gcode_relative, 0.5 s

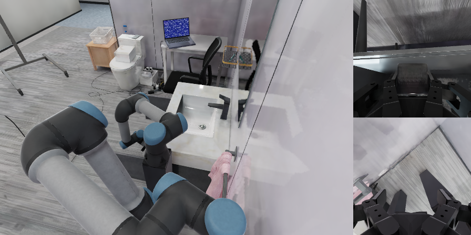R 324 -245 878, -1 0 -100, -64 -77 1, 85. L -128 629 63, 85 -14 -50, 17 99 0, 42. Camera 269 -397 1557, -16 70 -69, 97 23 0

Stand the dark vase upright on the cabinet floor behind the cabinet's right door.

T2 G91 G1 X130.5 Y-9.1 Z-20.1 A0.0 B0.0 C0.0 S2.3
